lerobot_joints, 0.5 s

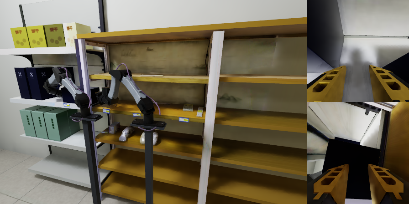R joints 66 139 71 66 8 77, 264 313 56, 53 85 -4, 17 -15 -97, 38. L joints 70 148 120 -41 62 60, 323 690 32, 89 -15 -44, -11 -99 10, 45. Camera -828 -508 359, 92 28 -26, 28 -96 0
{"right_j1.pos": 66.3, "right_j2.pos": 138.8, "right_j3.pos": 70.6, "right_j4.pos": 66.1, "right_j5.pos": 8.3, "right_j6.pos": 77.2, "right_grip.pos": 41, "left_j1.pos": 69.8, "left_j2.pos": 148.4, "left_j3.pos": 120.4, "left_j4.pos": -41.4, "left_j5.pos": 62.1, "left_j6.pos": 60.1, "left_grip.pos": 49}

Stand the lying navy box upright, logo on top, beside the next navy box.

{"right_j1.pos": 66.3, "right_j2.pos": 138.8, "right_j3.pos": 70.4, "right_j4.pos": 65.9, "right_j5.pos": 8.4, "right_j6.pos": 77.2, "right_grip.pos": 42, "left_j1.pos": 69.8, "left_j2.pos": 148.8, "left_j3.pos": 121.5, "left_j4.pos": -43.0, "left_j5.pos": 62.8, "left_j6.pos": 59.6, "left_grip.pos": 50}
